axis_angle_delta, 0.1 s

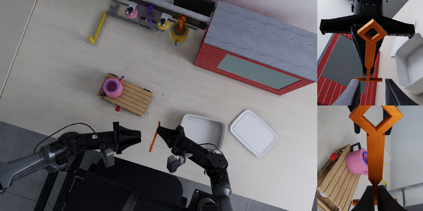R 215 -29 234, 22 93 -29, 49 15 86, 4. L 167 40 247, 43 -90 -12, -54 -14 -83, 26. Camera 180 -35 1232, 12 4 -99, 34 -94 0

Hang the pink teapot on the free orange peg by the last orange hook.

right position: 0.0 0.0 0.0; gripper: 0.0
left position: -1.1 -0.2 0.9; rotation: -0.47 -0.77 -0.44 4.5; gripper: 2.6
